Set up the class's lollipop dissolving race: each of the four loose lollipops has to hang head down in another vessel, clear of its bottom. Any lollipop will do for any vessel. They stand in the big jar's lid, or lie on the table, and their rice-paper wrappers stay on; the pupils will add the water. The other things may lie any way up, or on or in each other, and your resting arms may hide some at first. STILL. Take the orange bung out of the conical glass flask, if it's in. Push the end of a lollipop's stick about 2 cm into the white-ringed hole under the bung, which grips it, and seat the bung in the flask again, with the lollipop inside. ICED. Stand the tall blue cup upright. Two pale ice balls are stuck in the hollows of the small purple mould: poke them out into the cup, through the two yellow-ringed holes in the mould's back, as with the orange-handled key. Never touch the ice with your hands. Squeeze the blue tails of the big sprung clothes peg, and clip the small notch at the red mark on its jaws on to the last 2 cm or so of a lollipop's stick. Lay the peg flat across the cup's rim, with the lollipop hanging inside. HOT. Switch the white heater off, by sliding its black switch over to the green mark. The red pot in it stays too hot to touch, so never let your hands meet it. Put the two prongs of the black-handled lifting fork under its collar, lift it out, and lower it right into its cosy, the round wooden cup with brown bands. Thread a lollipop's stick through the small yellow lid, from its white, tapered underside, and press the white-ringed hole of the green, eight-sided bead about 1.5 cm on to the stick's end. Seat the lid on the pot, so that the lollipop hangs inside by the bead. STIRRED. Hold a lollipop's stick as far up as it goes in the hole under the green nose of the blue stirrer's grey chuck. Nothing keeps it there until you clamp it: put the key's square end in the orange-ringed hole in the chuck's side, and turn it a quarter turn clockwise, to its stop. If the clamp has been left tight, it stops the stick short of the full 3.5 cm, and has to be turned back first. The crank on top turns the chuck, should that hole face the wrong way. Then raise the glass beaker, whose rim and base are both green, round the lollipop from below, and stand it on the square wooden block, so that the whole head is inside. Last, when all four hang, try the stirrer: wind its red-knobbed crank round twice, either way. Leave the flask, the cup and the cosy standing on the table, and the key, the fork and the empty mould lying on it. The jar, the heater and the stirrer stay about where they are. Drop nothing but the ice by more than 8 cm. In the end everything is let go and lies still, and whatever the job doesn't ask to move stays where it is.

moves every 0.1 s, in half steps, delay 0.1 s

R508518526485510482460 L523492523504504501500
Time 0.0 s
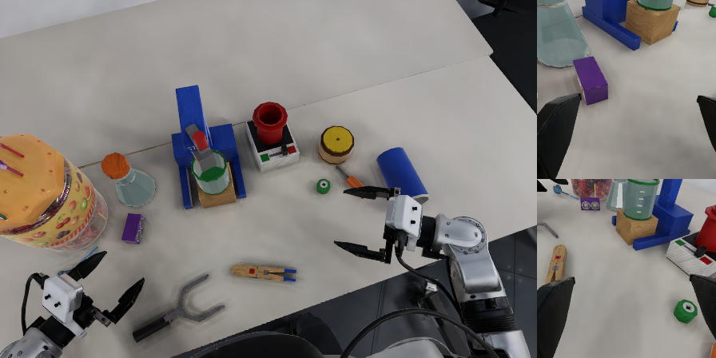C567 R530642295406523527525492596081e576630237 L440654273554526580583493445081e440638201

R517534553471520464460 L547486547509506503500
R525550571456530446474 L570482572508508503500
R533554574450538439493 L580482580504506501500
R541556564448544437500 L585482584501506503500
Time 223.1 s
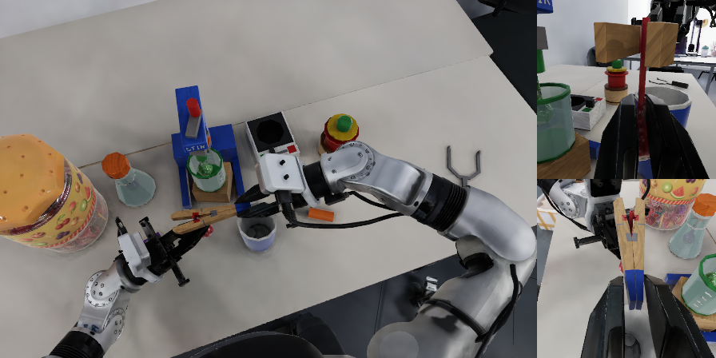C567 R489626292411541481478499598012e568605275 L476638287582475551553501415004e431628227

hold
hold
hold
R499498502502500501525
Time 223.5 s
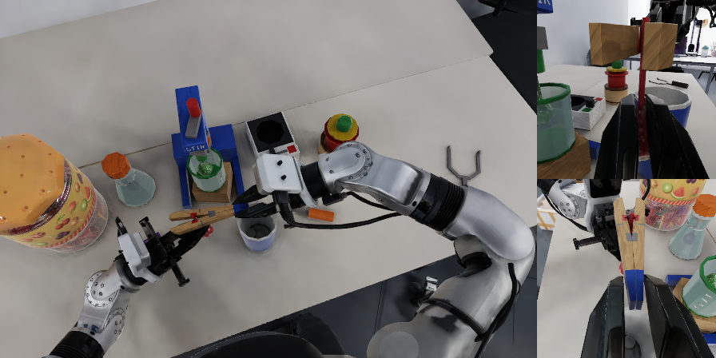C567 R488626292411541481478499598012e567605276 L476638287582475551553501415004e431628227

R499498502502500501525
R499498502502500501519
hold
hold
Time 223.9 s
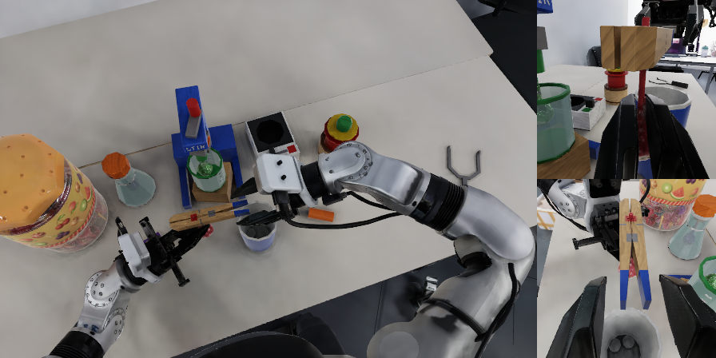C567 R488626292411541481478499598036e567605276 L476638287582475551553501415004e431628227

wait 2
R481500495
R465502491
R467506490
R476510491
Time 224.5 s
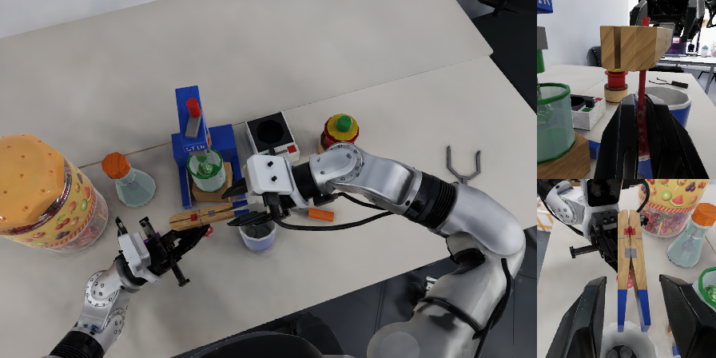C567 R484625292410540481478497598036e565606277 L476638287582475551553501415004e431628227

R477508494
R476506491
R481506493
R487506495
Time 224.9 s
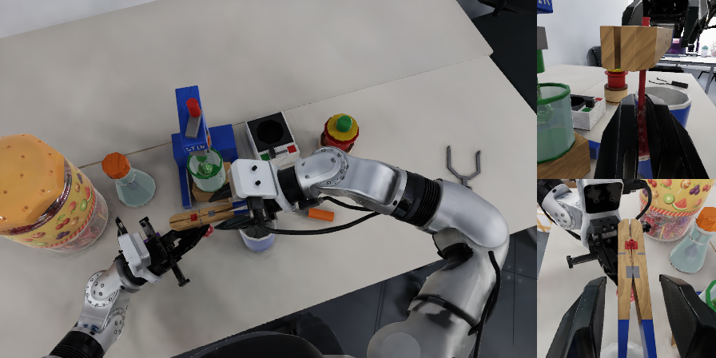C567 R480626291410540481478497598036e562607280 L476638287582475551553501415004e431628227

R487504495
R485502495
R483504494
R487504495
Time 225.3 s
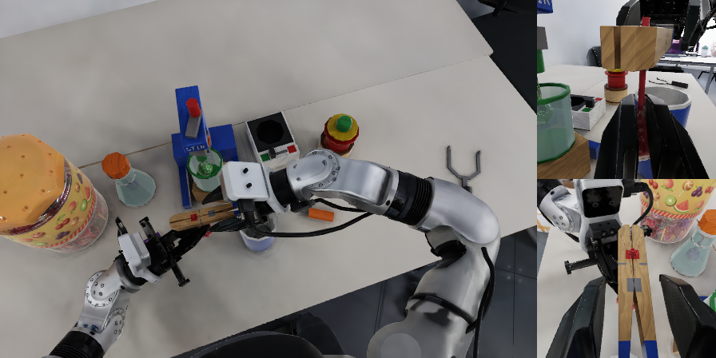C567 R477627290411541481478497598036e560608281 L476638287582475551553501415004e431628227

R492504497
hold
R499502497498500499473
R499500497498500499473
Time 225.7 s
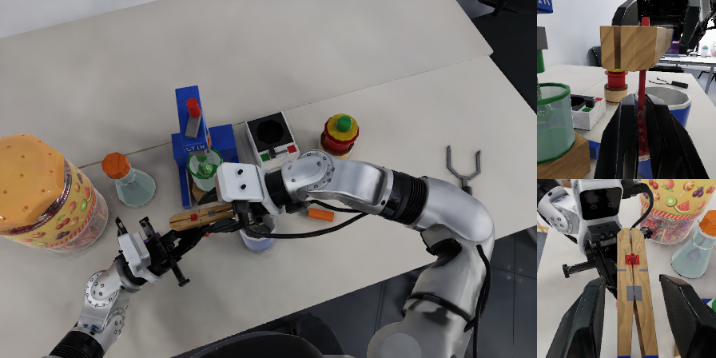C567 R476627290411541481479498598030e559608281 L476638287582475551553501415004e431628227

R499500497498500499485
R501500498498500499490
R501500498498500499490
R501500498498500499490
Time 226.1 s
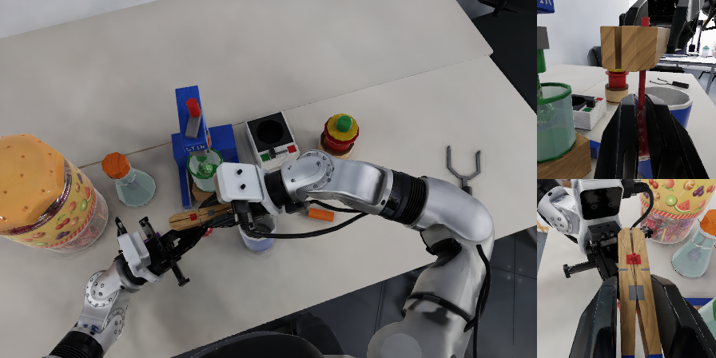C567 R476627290411541481479498598020e559608281 L475638287582475551553501415004e431628227

hold
hold
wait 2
L502500501502500501518
L502500501502500501518
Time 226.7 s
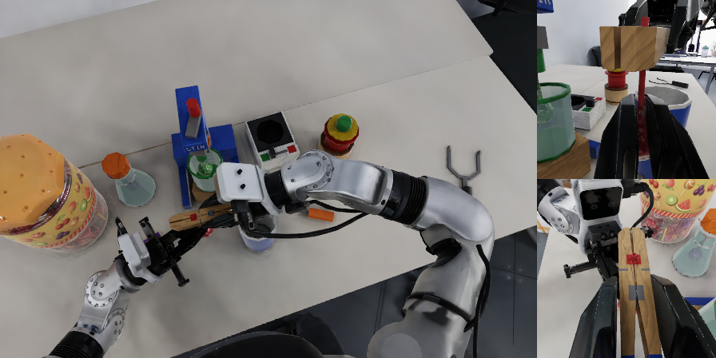C567 R476627290411541481479499598020e559608281 L475638287582475551553501415006e431628227

L502500501500500500513
hold
hold
hold
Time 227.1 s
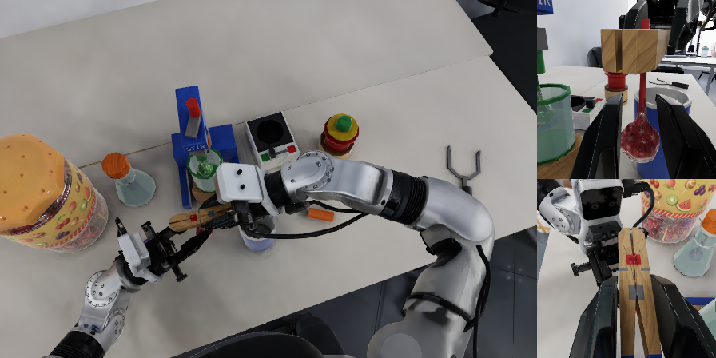C567 R476627289411541481479499598020e559608281 L476638287582475551553501415021e431628227

hold
L481506489
L462512476
R523482506501500503490 L454512475
R545464510501502504490 L458508481
R550456510498504506490 L469506487
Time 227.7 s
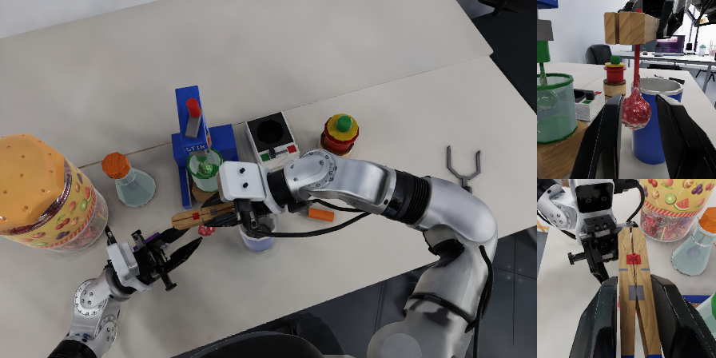C567 R479626291411541482480498598020e561607280 L471639283583475550552501414021e431628225

R547462504497502508490 L479504493
R545472504497502508490 L488502498
R547478506497502508490 L494502500
R537480505497502508490 L494502500
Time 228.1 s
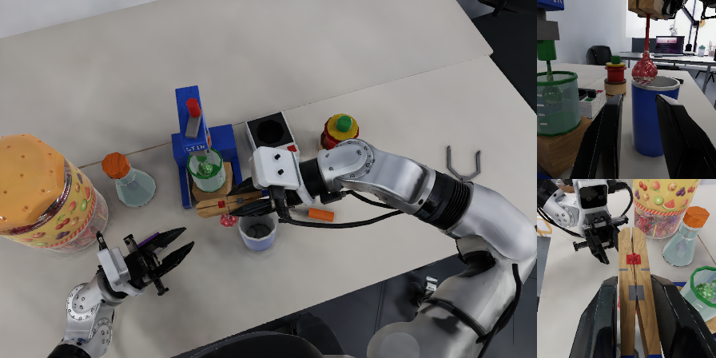C567 R488621293409539484483499598020e568603275 L468640282583475550552501414021e430628224

R526484503 L494502500
R522492504 L496502501
R519498505
R519502505
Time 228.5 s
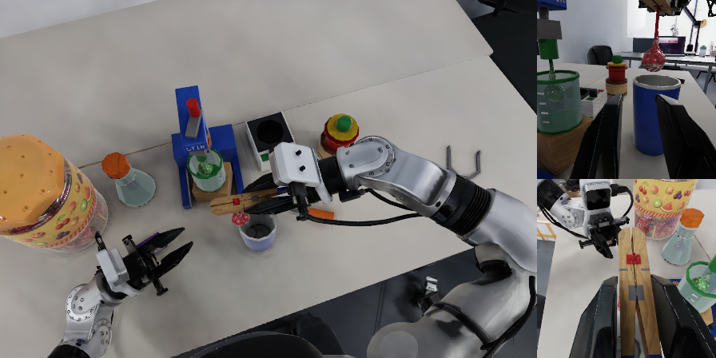C567 R493619293408537484483499598020e571601272 L468640282582475551553501415021e430628223

R519502505499502502490
R519502505
R519502507
R515500505499504502490
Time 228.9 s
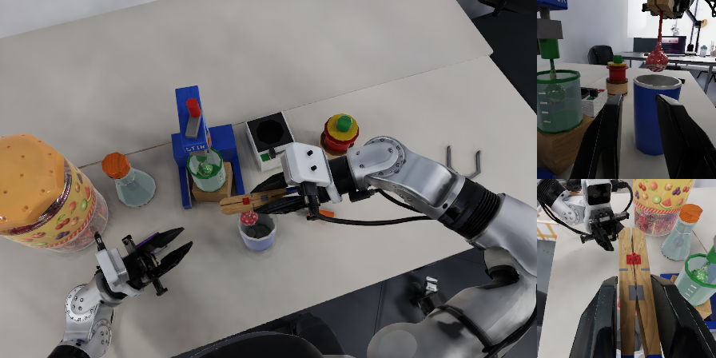C567 R496619293408536484483499599020e573600270 L468640282582475551553501415021e430628223

R509500505
R506500502
hold
hold
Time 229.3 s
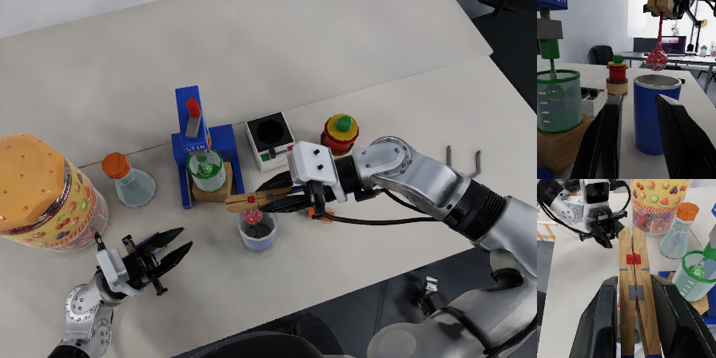C567 R497619293408536485484499599020e573599269 L468640282582475551553501415021e430628223

hold
hold
hold
hold
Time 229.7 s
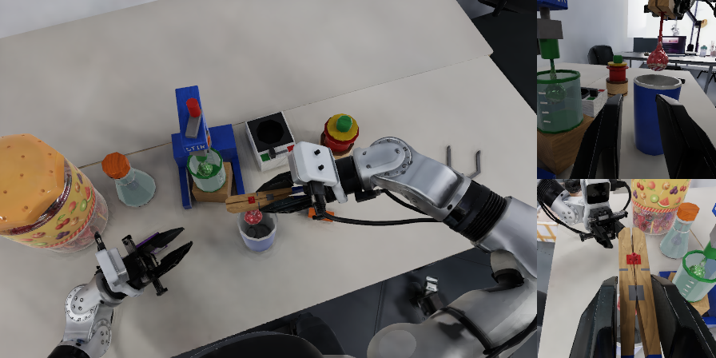C567 R497620293408536485484500599020e573599269 L468640282582475551553501415021e430627223

hold
R498516499 L492512527484490514500
R497534497500498500490 L486524557467480526500
R496554499 L482542572450470539500
R497564497 L484556575440464542500
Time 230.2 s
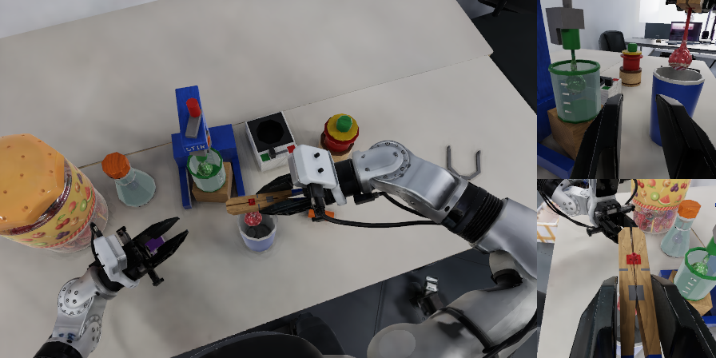C567 R497623293408535485484500599020e573601269 L465641288579488560560498420021e429623225

R499566502 L481562570435460545485
R500566500 L481564565435458545485
R499560502 L478564554436454547493
R500554500 L474562548438452548500
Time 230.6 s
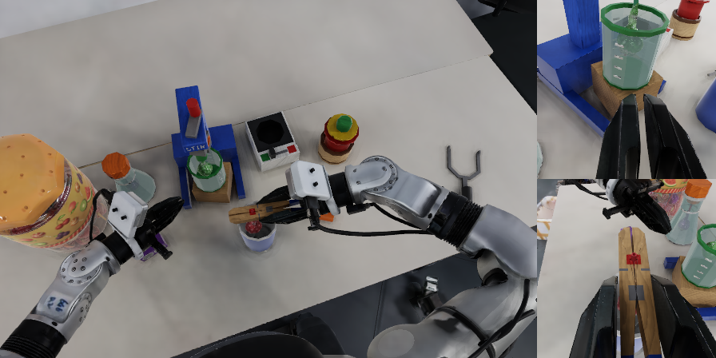C567 R497633293407535485484501599020e573607270 L463647301560531573579491439003e427613230

R498542499 L479556535444458543500
R499532497 L478548526449460541500
R499518497 L478530513469474527500
R499510496 L482514504484486514500
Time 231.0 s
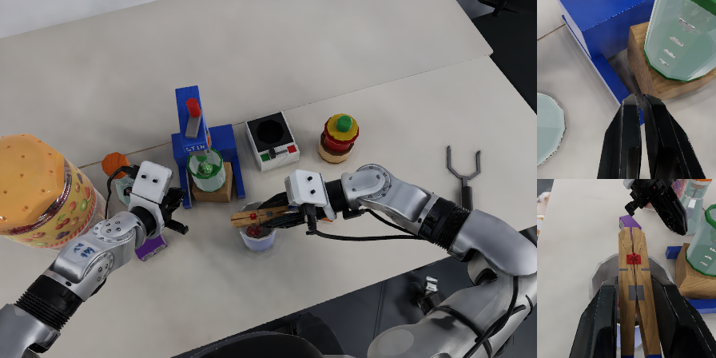C567 R497640294408535485484500599020e572610270 L462654308532565569592497460002e430608241

R498506495500498500518 L489502502496496505500
R498506493500498500518 L496494505
R498506495500498500513 L500494506e502506501
R498506495 L502490507e502506501
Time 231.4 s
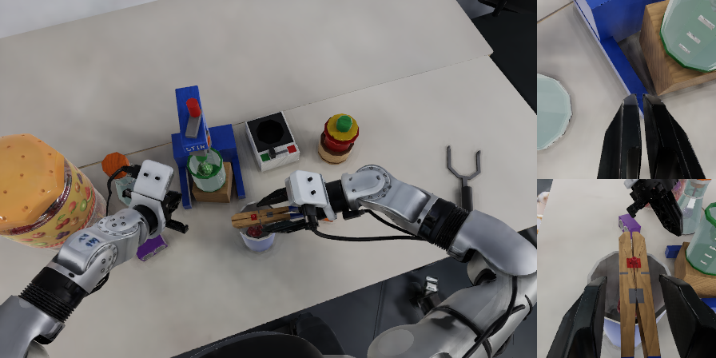C567 R497640294407535485484499599036e572611270 L460656307527570566593498464002e431608242

R498504495 L499488508
L498492506
L497498503
R518480502
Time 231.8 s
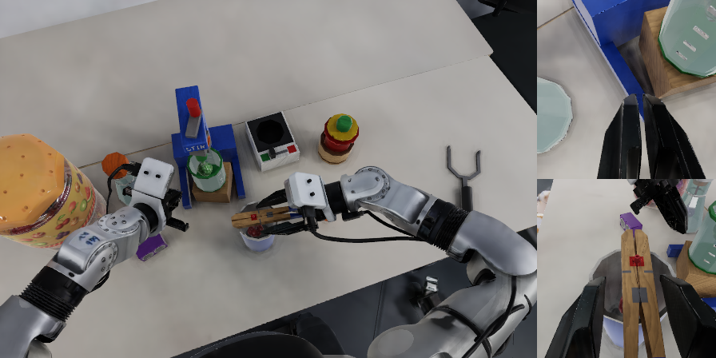C567 R497641293408535485484499599037e572610270 L460655308527569567593499464002e431608243

R538460505
R546434508
R538418507
R510406519499502502500
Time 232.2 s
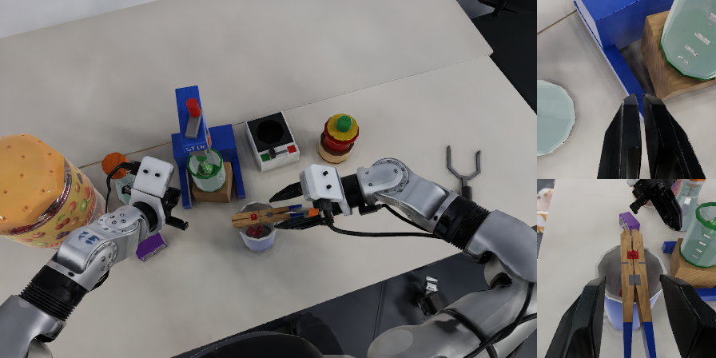C567 R503635294408537486484499599037e574605268 L460655308527569567593500464002e431608243

R486400533499504502500
R457414561498510499500
R447436583494514498500
R437454596494518494496
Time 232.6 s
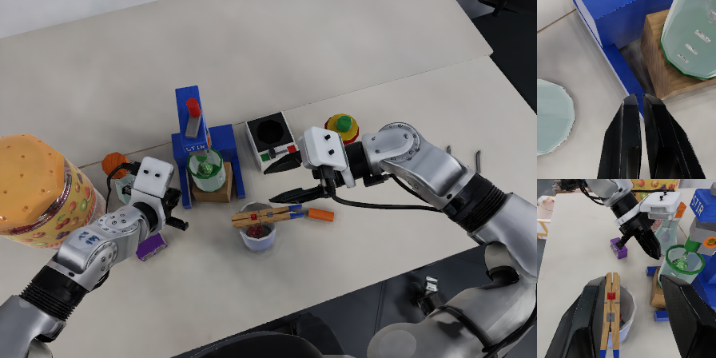C567 R498618301407535487485497599037e571600272 L460655308527569567593499464002e431609243

R439464603493522489500
R441468598493524489500
R443468594493526489500
R455476577495524490500
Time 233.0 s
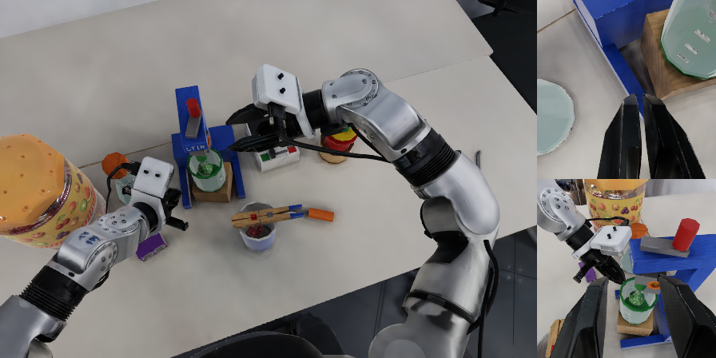C567 R485609316407538495494499600033e556600283 L460655308527569567593499464002e431609243

R463480561496520492500
R486490538498514495500
R496494518499506497500
R502494507
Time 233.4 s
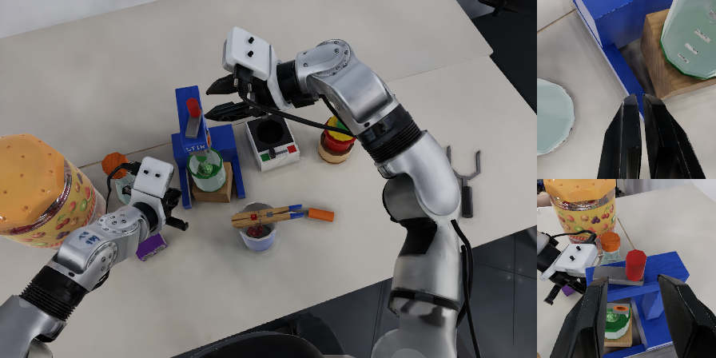C567 R479606325409541503503501600033e545596287 L460655308527569567593499464002e431609243

R499492502
R498492499
R498490499
R498492499
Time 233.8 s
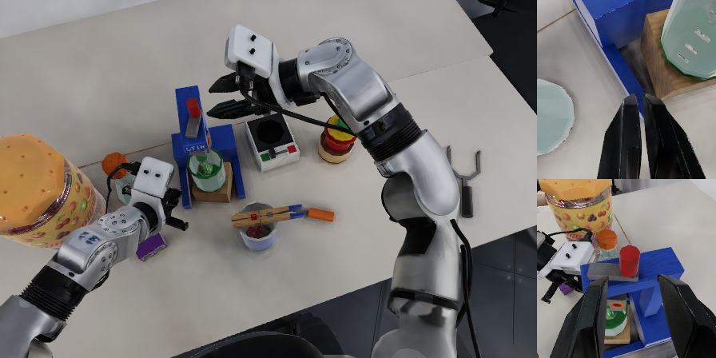C567 R480606326409542503504501600033e544596287 L460655308527569567593499464002e431609243

R498496499
hold
hold
R483508500 L504516506
R470514500 L506528513
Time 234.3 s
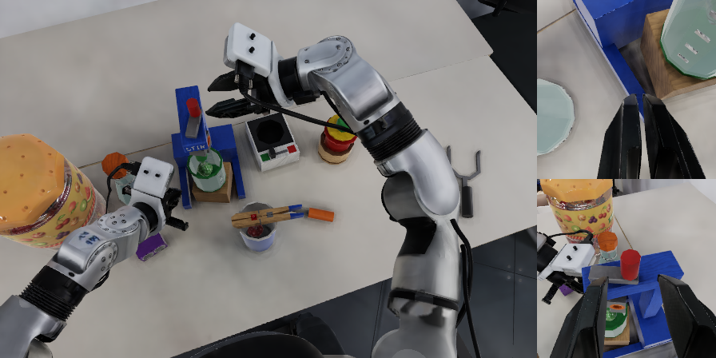C567 R479606326409541503503501600033e544596287 L460655308527569567593499464002e432609243

R472514501 L502524513502498501500
R479510505 L499522508
R479510505 L500520506
R475512504 L502520507
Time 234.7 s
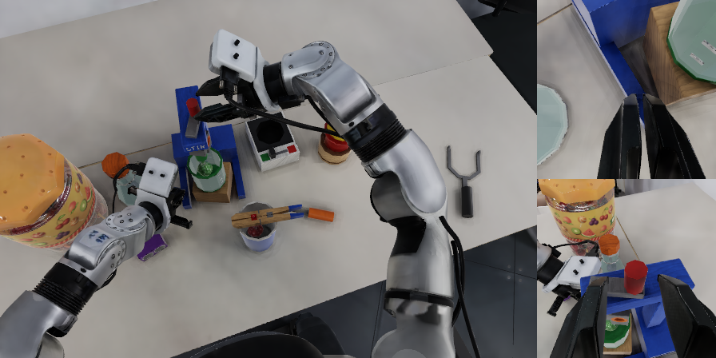C567 R474608325409542502503501600033e541597288 L461660310526569568594499465002e433611244

R486506503 L501512504
R488504504 L497510501
R489504502 L500510500
R486506503 L501512498
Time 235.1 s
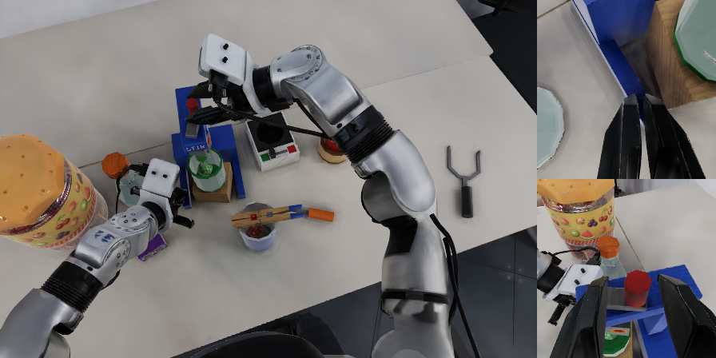C567 R471610325409541502503501600033e538597288 L461662311525569568594500465002e434613245

R493502502 L499514496
R497500503 L498518493
L498518493
R501498503500502500476 L497518490
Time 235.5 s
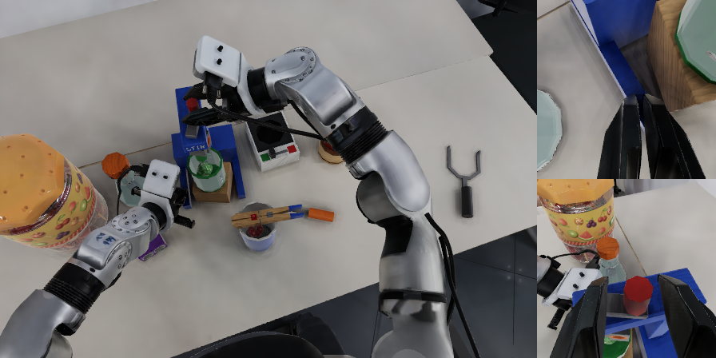C567 R470610326409542502503501600033e537598288 L461662312526567569594500465002e434614245

R500500500500502500476 L498518489
R498498499500500500487 L500518487
R500498500500500500493 L500518487494500500500
R500500500499500502493 L498518489493500502500
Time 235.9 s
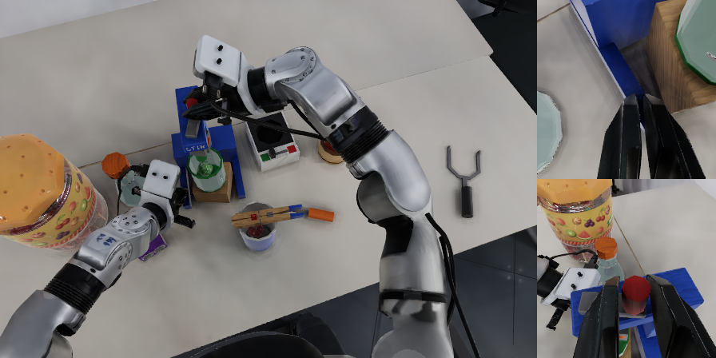C567 R470610326409542503504500600017e537598288 L461662312526566570594500465002e434614245

R500498500500500500492 L498516489493500502500
L498518487493500502500
L500516487494500500500
L499514491
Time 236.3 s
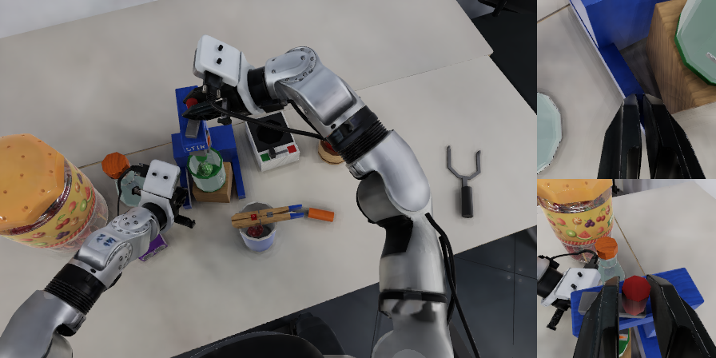C567 R470610326409542503504501600017e537597288 L461662312526566570594500465002e434614245

L497514490
L497514490
L500514489
L499514491
L499514491
L499514491
L500514489
L500514489
L500514489
L497514490
R486500497 L497514490
R472498494 L497514490
R462498486 L497514490
R458498481 L497514490
R463498474 L499514491
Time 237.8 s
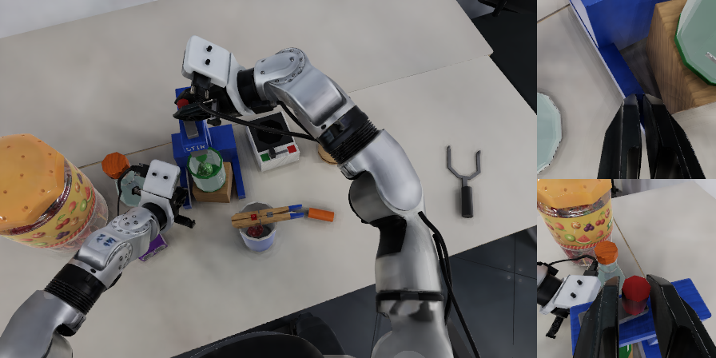C567 R466610325410543504505501600017e535597288 L461662312526566570594500465002e434614245

R464498466 L499514491
R471498462 L499514491
R476498455 L500514489
R488498451 L500514489
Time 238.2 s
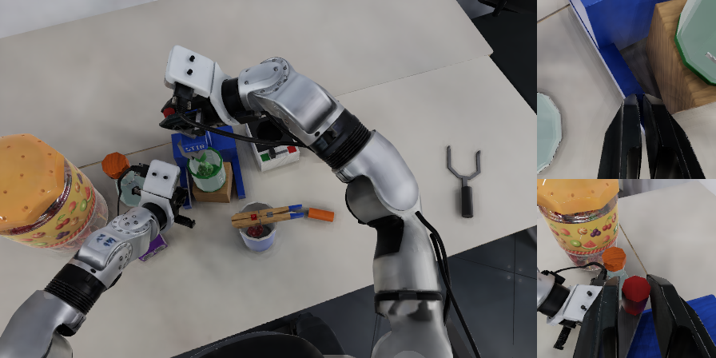C567 R462610321410543505506501600017e534598288 L461662312526566570594500465002e434614245

R496498445501494504490 L500514489
R511498451501492504490 L497514490
R523498459499494502490 L497514490
R531498473 L499514491
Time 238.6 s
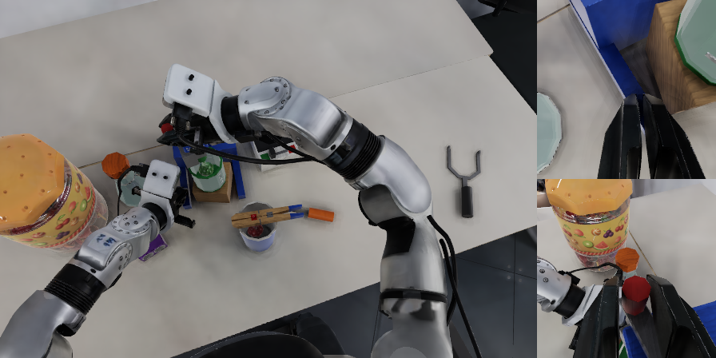C567 R463610315409542505505500600017e539600288 L461662312526566570594500465002e434614245

R538498484 L499514491
R543498494 L499514491
R544498503 L500514489
R545498512 L500514489
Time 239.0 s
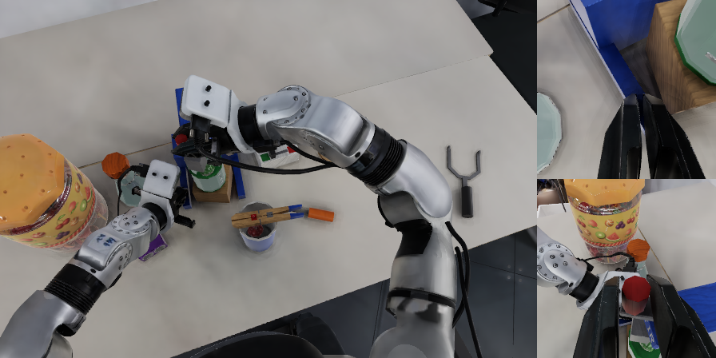C567 R468610311410543502503500600017e545600287 L461662312526566570594500465002e434614245

R543498518 L500514489
R539498527 L499514491
R535498532 L497514490
R527498537 L497514490
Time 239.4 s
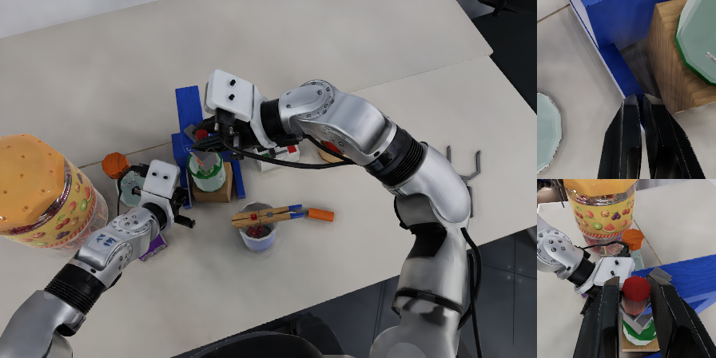C567 R475610313410543503503501600017e549600286 L461662312526566570594500465002e434614245

R523498542 L500514489
R513498547 L499514491
R504498548 L499514491
R490498545502506501490 L499514491
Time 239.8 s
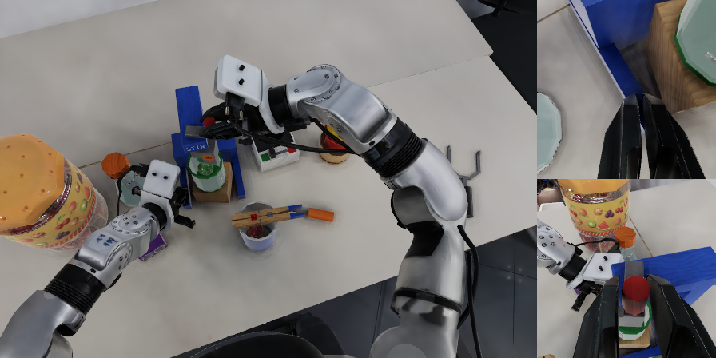C567 R477610319409542501501502600017e547599287 L461662312526566570594500465002e434614245

R479498539 L500514489
R471498528 L500514489
R465498519 L500514489
R461500507 L499514491
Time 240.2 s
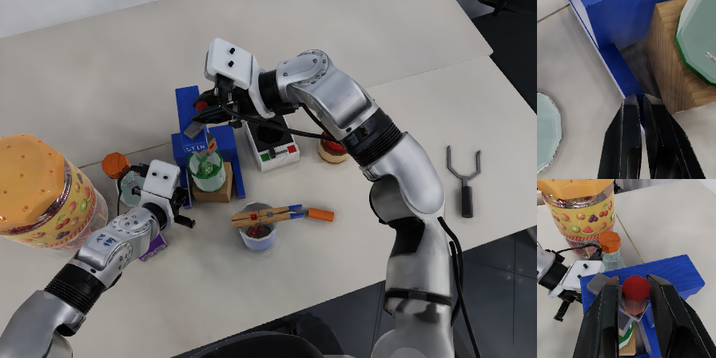C567 R472610325410542504505502600017e540598288 L461662312526566570594500465002e434614245

R460500500 L497514490
R458498491 L497514490
R457498484 L500514489
R459498477 L499514491
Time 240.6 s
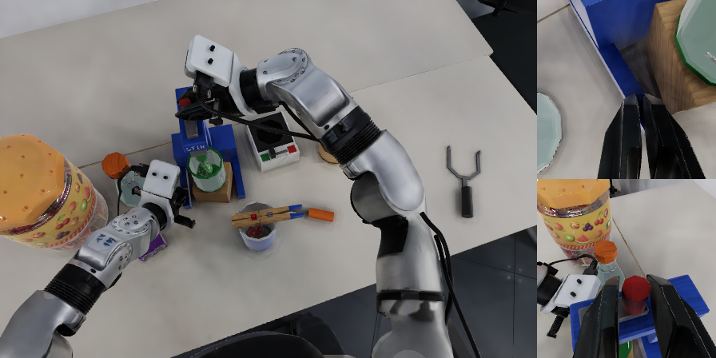C567 R467610325410542505506502600017e535598288 L461662312526566570594500465002e434614245

R462498469 L499514491
R469498463 L497514490
R473498456 L500514489
R485498452 L500514489
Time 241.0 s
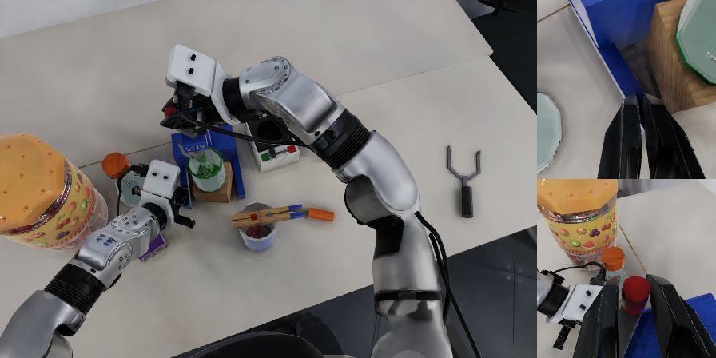C567 R462610322410543505506501600017e534598288 L461662312526566570594500465002e434614245

R493498449501494504490e519526500 L499514491
R506498447501492504490e525526501 L497514490
R519498458499494502490 L497514490
R529498466 L499514491
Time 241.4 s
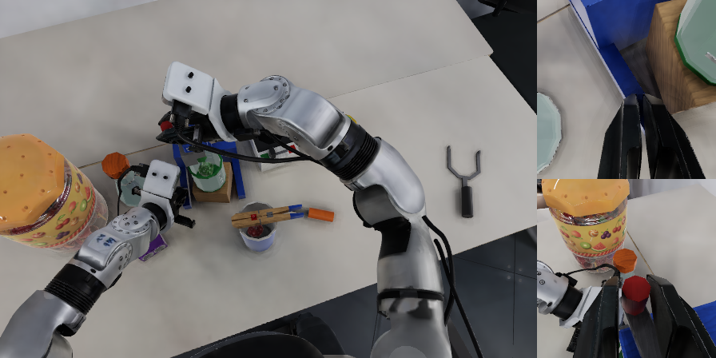C567 R462610315409542505506500600017e538601288 L461662312526566570594500465002e434614245

R535498479 L497514490
R541498492 L500514489
R545498499 L500514489
R545498510 L499514491
